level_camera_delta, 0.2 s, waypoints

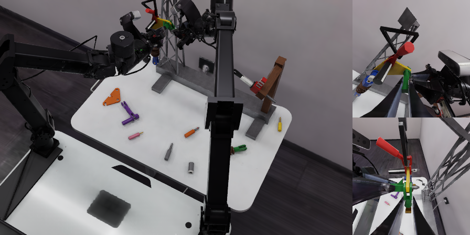R 2 864 930, -73 51 45, 53 0 85, 15. L -40 847 914, 57 6 82, 60 -70 -38, 12. Camera 1233, 0 82 57, 100 0 0

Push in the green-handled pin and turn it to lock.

R500500500500499500485 L500500500500500500488
